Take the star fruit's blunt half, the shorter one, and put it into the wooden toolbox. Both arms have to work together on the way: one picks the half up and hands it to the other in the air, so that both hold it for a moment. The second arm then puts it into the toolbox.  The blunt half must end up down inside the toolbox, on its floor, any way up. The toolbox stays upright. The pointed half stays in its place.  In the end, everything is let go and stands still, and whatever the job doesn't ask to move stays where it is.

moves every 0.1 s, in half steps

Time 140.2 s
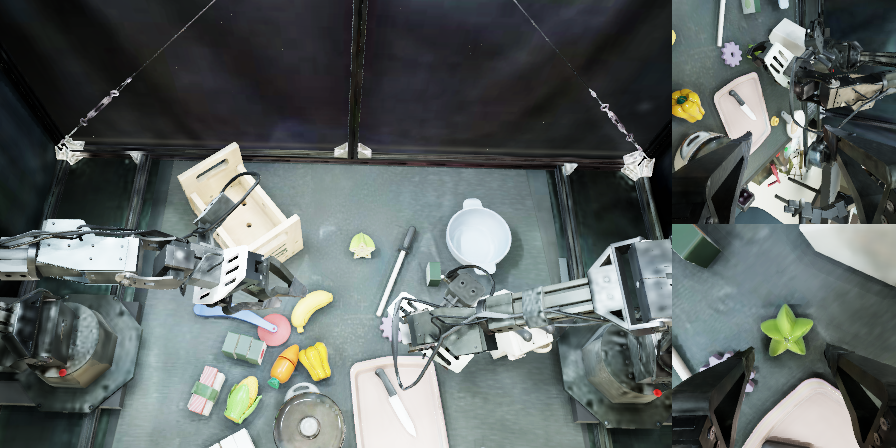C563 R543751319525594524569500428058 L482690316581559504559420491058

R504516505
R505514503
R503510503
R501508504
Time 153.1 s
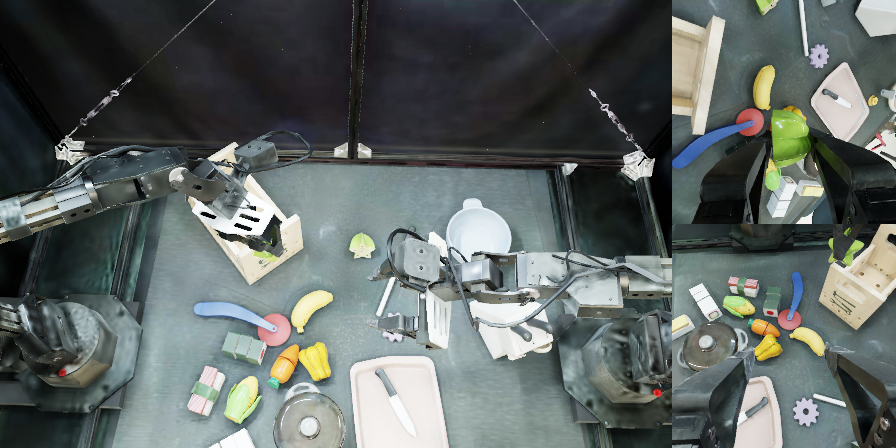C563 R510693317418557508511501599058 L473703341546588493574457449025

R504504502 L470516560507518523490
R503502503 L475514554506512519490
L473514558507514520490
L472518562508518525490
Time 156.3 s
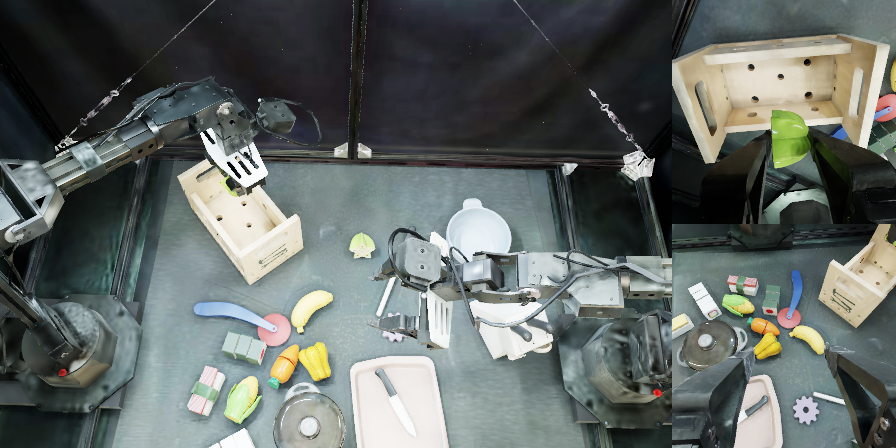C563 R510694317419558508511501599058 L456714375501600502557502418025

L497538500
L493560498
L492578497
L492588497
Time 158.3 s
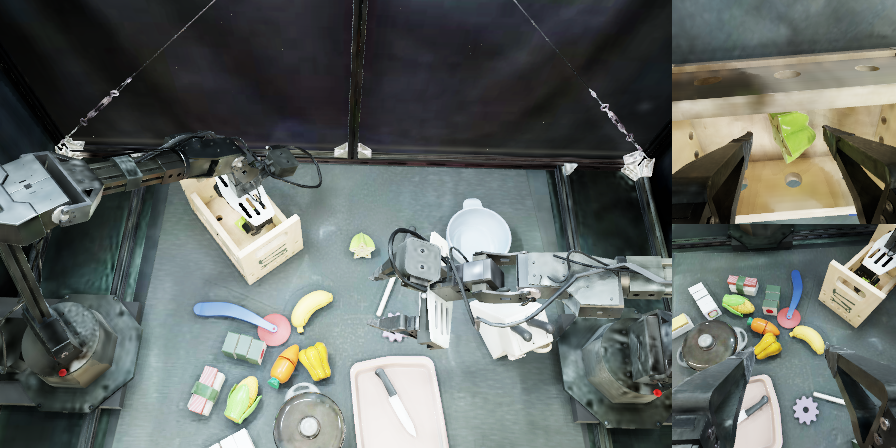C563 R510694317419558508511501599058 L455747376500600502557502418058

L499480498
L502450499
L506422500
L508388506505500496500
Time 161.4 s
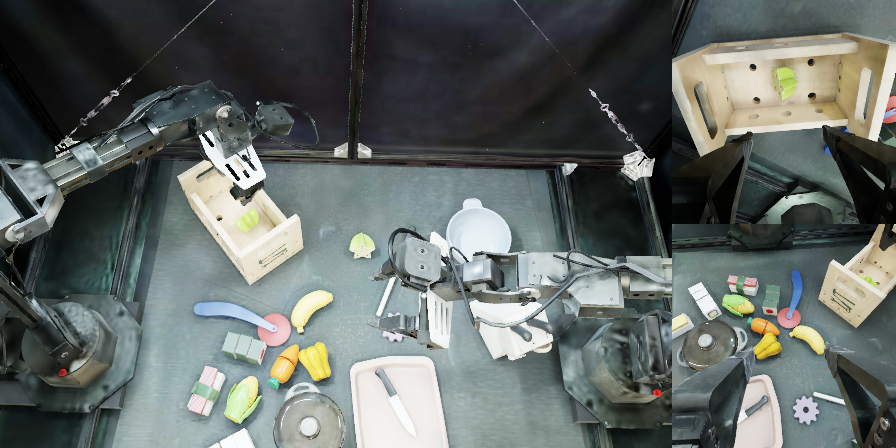C563 R510694317419558508511501599058 L455716376500600502557502418058

done
